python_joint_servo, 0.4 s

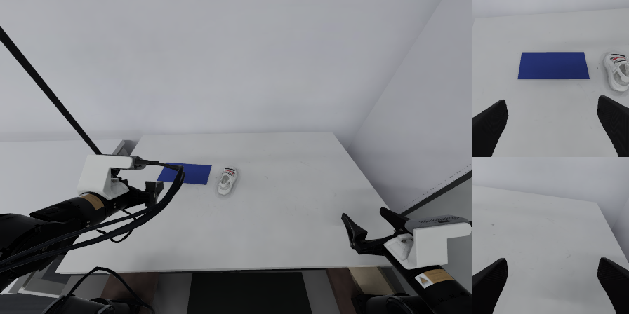R joints 4 -1 2 0 21 -6, 173 -287 135, 95 5 -30, 8 -99 10, 88. L joints -12 43 -26 6 24 -13, 241 262 177, 79 -9 -60, -9 -100 3, 88. Camera -1 25 514, 71 0 -70, -1 -100 -1
right.servo_j([0.064, -0.010, 0.029, 0.004, 0.368, -0.110])
right.gripper.move(0.088)
left.servo_j([-0.202, 0.744, -0.445, 0.106, 0.425, -0.227])
left.gripper.move(0.088)

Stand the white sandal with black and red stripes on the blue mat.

left.servo_j([-0.300, 1.089, -0.723, 0.070, 0.562, -0.274])
